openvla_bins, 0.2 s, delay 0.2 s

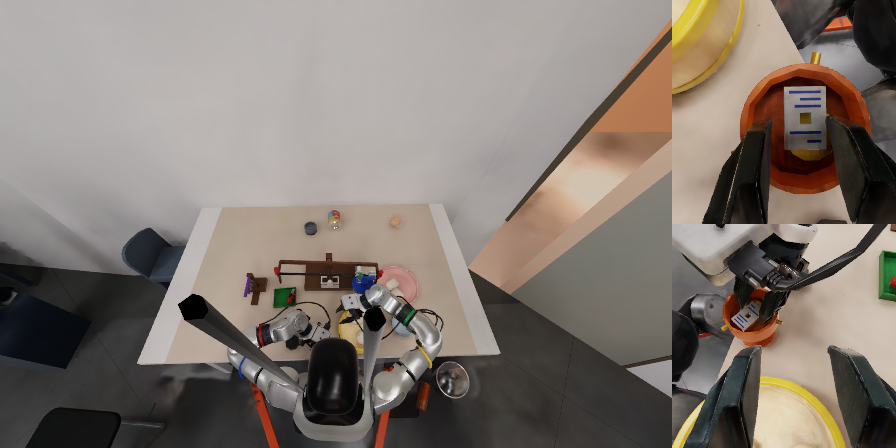R 14 330 904, -75 57 33, -30 -75 60, 38. L -56 447 934, 45 73 51, -45 68 -58, 31. Camera 1077, 0 -63 -78

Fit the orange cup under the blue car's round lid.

128 128 128 128 128 128 115 124 109 111 129 128 128 92
